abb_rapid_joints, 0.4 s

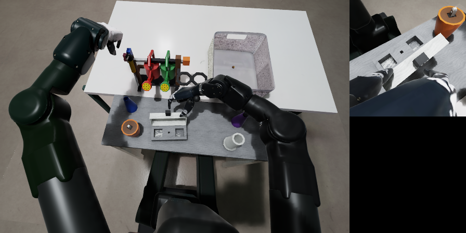R joints -85 -16 84 34 28 -12 39, 428 96 109, -59 32 -74, 50 86 -3, 53, tips -15 73 175, -17 143 183, -23 96 122, -42 99 120, -60 102 115. L joints -85 51 -69 37 21 5 -48, 616 367 234, 2 23 -97, 100 -6 0, 31, tips -4 97 169, -6 146 179, 4 105 117, 24 109 118, 42 111 116. Camera 171 60 717, 36 6 -93, 13 -99 -1
T_ROB_R: MoveAbsJ [-85.2,-16.1,83.7,34.2,28.1,-11.5,38.8], vmax, fine, tool0;
T_ROB_R: g_MoveTo 52.7;
T_ROB_R: Set_thumb [-14.9,72.8,175.0];
T_ROB_R: Set_index [-16.5,142.9,183.4];
T_ROB_R: Set_middle [-23.2,95.9,121.9];
T_ROB_R: Set_ring [-42.4,99.3,119.7];
T_ROB_R: Set_little [-60.4,101.7,115.0];
T_ROB_L: MoveAbsJ [-85.4,50.5,-69.1,37.1,20.8,5.4,-47.8], vmax, fine, tool0;
T_ROB_L: g_MoveTo 30.5;
T_ROB_L: Set_thumb [-4.3,96.5,168.8];
T_ROB_L: Set_index [-6.0,146.3,179.3];
T_ROB_L: Set_middle [4.4,104.6,116.5];
T_ROB_L: Set_ring [24.0,109.0,117.6];
T_ROB_L: Set_little [42.0,111.2,116.1];

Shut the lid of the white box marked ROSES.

T_ROB_R: MoveAbsJ [-85.4,-17.0,83.6,30.9,28.0,-9.3,38.4], vmax, fine, tool0;
T_ROB_R: g_MoveTo 60.1;
T_ROB_R: Set_thumb [-14.9,73.1,174.9];
T_ROB_R: Set_index [-16.5,142.6,183.4];
T_ROB_L: MoveAbsJ [-85.5,50.5,-68.7,36.6,20.9,5.3,-47.3], vmax, fine, tool0;
T_ROB_L: g_MoveTo 38.1;
T_ROB_L: Set_thumb [-4.3,97.2,168.6];
